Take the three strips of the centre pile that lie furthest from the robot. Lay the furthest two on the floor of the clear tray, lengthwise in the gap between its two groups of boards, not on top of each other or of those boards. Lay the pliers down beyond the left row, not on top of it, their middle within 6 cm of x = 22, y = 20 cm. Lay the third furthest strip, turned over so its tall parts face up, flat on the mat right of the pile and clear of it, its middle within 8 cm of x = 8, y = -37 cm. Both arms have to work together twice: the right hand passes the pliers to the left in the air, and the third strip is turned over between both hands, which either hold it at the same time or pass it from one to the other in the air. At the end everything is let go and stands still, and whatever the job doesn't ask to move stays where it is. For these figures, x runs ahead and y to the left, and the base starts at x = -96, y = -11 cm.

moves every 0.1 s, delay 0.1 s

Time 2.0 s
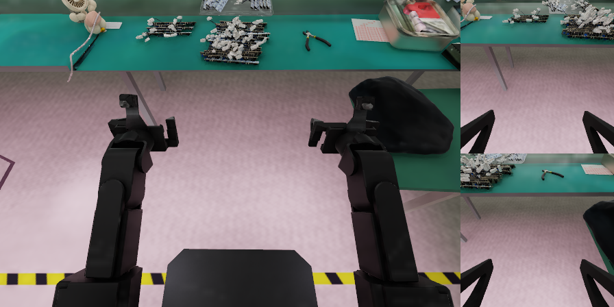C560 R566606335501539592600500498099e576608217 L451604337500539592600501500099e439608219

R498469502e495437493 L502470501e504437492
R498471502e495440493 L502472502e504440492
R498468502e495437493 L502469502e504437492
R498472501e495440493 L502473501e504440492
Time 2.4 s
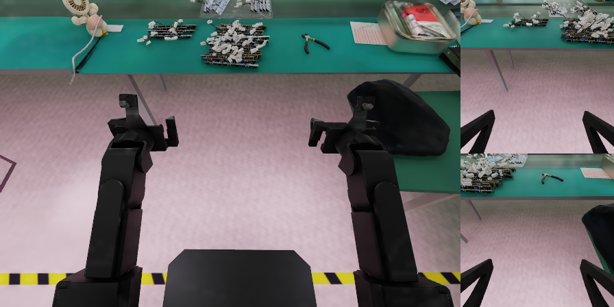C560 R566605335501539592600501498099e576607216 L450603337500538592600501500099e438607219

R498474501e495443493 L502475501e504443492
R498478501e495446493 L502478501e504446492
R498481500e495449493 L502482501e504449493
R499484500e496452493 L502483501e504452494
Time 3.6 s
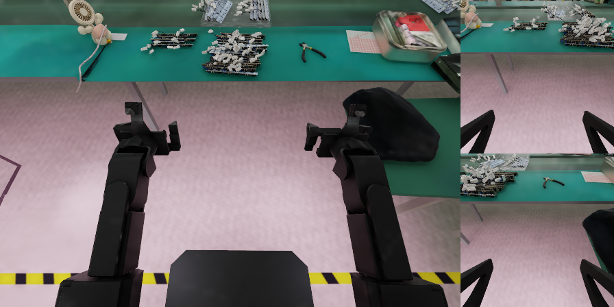C560 R564610336499538593600501501099e575607216 L449608336499537593600501500099e438607217

R500483500e499478499 L500483500e502479499
R501484500e499481499 L500483500e502482499
R500486500e499484499 L500486500e502484499
R500489500e499487499 L500489500e502487499
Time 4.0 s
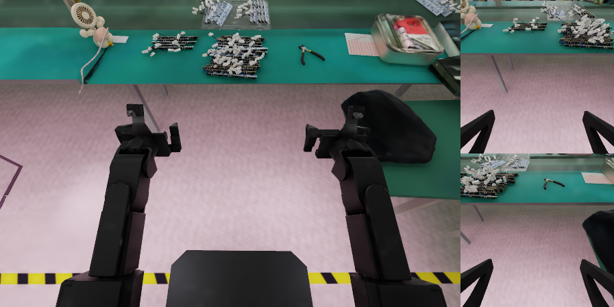C560 R563612338499538592600501500099e574607218 L449610339500538593600501499099e437607219

R500492500e500490499 L501492500e502490499
R501495500 L500495500
R501497500 L500497500
R502498500 L500498501
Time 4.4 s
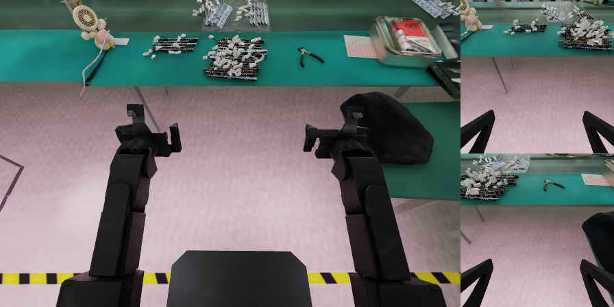C560 R565613336499538592600501501099e576609215 L451611336500538592600501499099e439608216

R502498500 L500498501
L499498501
L500498500
hold
R502498487498498499460 L505498496498506502460
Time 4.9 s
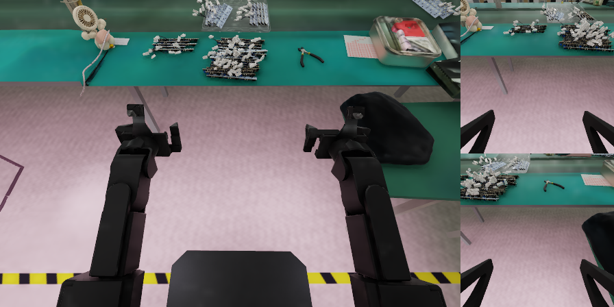C560 R565613335499538593600501501099e577608213 L451611336500538593600501500099e438608216

R503496473495496499460 L508497492497512503460
R507492453493493498460 L511495485495520505460
R511486445492492498474 L514492481494526508474
R515483440492492497490 L516490480494529509489
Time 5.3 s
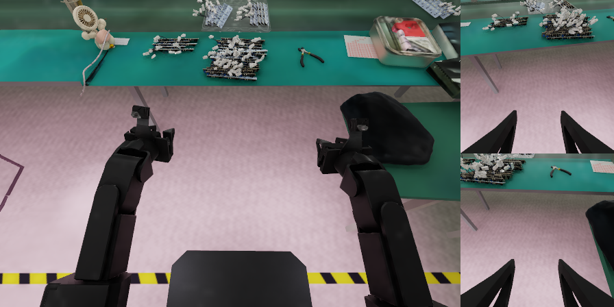C560 R566615319492550586600500510041e583604202 L457612331521546586596505474040e429605216

R512481441493491497500 L517490480494529509500
R511482440492491497500 L516490482494529509500
R511483440492491497500 L518488484494529508500
R511483441492491497500 L517487486495529508500
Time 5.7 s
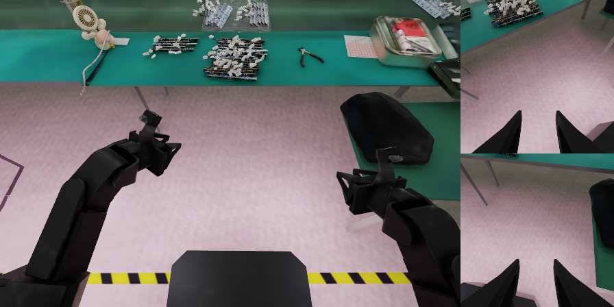C560 R569612297484560578598500520038e594594184 L465612322546558568579507440038e413598220

R510485441491491496500 L517490484494529508500
R508487454493492497500 L515493484493528509500
R505488465495494498500 L514494485493528509500
R504491485499497499500 L514494485493528508500
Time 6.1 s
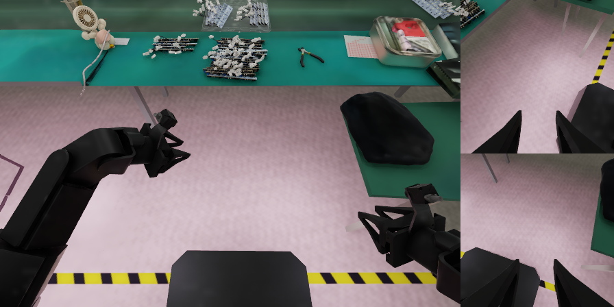C560 R573609274478571567595500532038e604576168 L475608312564569534542506409038e401589235

R500493496 L512496485493527509500
R500495503 L508498490495521507500
R500495503 L506498493496515505500
R500495503 L500499496497507503500
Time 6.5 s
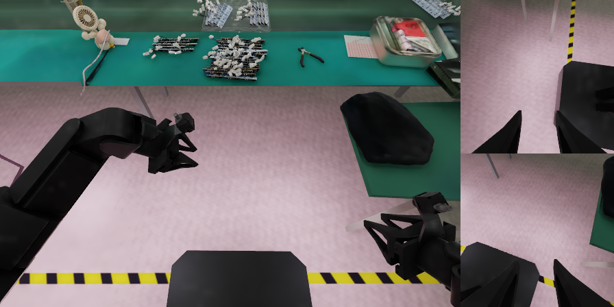C560 R573608272477571566594500533038e605573165 L481607306564576507511500401038e398583248

R500495503e497503501 L496499501499502502500
R500495503e497503501 L494499502
R501496502 L495499502
R499497502 L495497502
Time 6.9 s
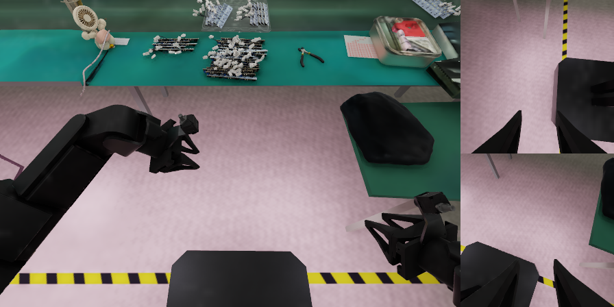C560 R573608272477571566594500534038e605573165 L481607306564577506509500400038e398582251

R499498502 L495497502
R499498502 L496498502
R500498501
hold
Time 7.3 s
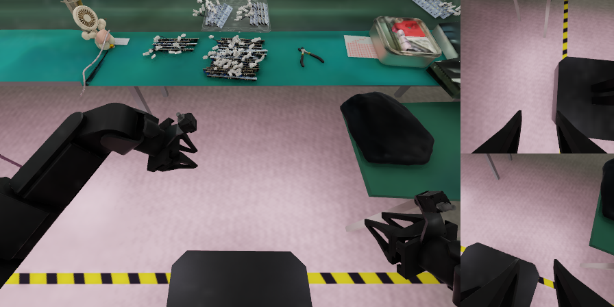C560 R573608273477571567594500533038e605573165 L480607307563577506509500400038e397581251

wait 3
B505500500
B510500500
B515500500
B519499500
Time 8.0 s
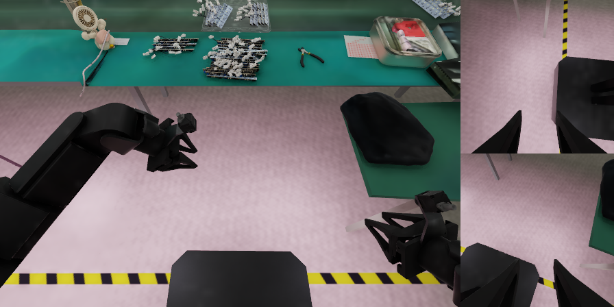C560 R572608278476571567594500534038e604573171 L479607311563577506510500400038e396581255

B520499500
B520499500
B520499500
B520499501
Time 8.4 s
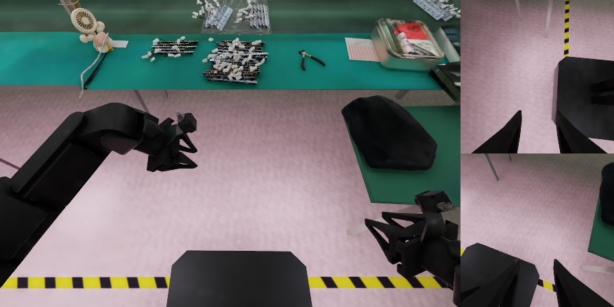C560 R571608275477571567595500532038e602574167 L478608309563577505508500400038e395582255

B521499500
B521499500
B521499500
B521499500
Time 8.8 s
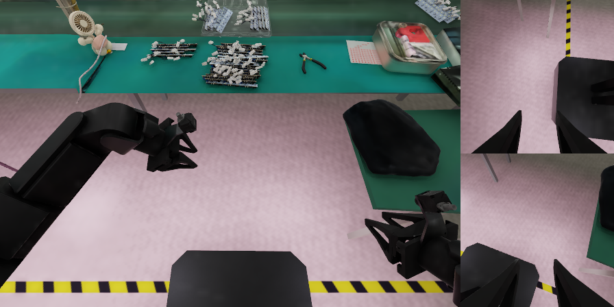C560 R568610271477571567595500532038e598576163 L475610306563577505508500400038e391584251

B521499500
B521499500
B521499500
B520499500
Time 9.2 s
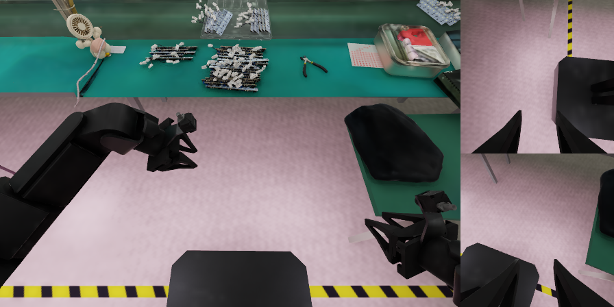C560 R572607276477571567594500533038e603573169 L479607310563577505509500400038e396581255

B520499500
B520499500
B520499500
B521499500
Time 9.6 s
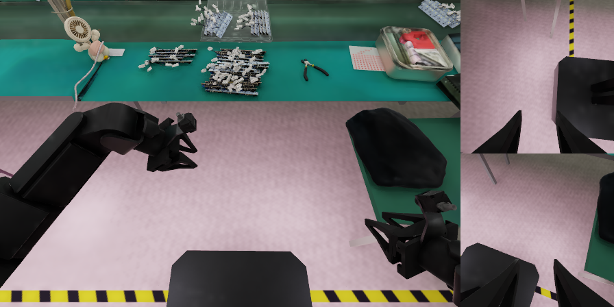C560 R570607274477571567595500533038e601573166 L477607308563577505508500400038e394581253

B521499500
B521499500
B521499500
B521499500
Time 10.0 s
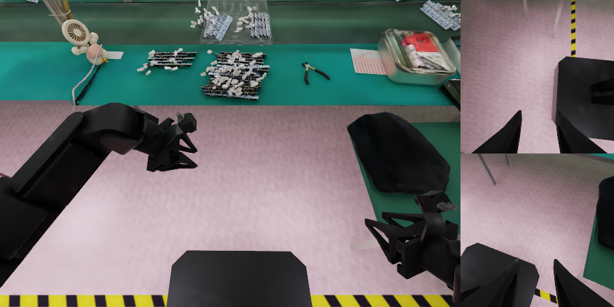C560 R570602272477571567595500532038e600568164 L477602307563577505508500400038e394576253

B521499500
B520499500
B520499500
B520499500
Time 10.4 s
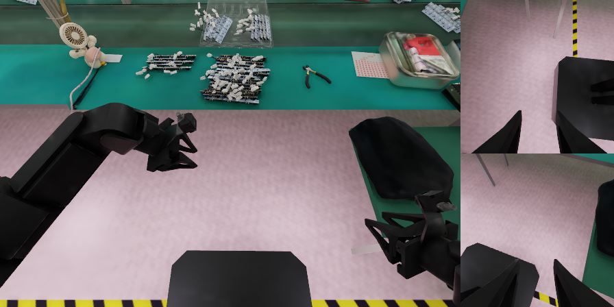C560 R573605275477571567594500533038e604571167 L479605309563577505509500400038e397579254

B520499500
B521499500
B521499500
B521499500
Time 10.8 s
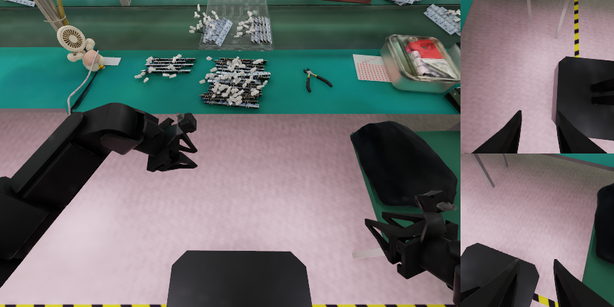C560 R570605274477571567594500533038e601571166 L477605308563577505508500400038e394579253

B521498500
B521498500
B521498500
B521499500
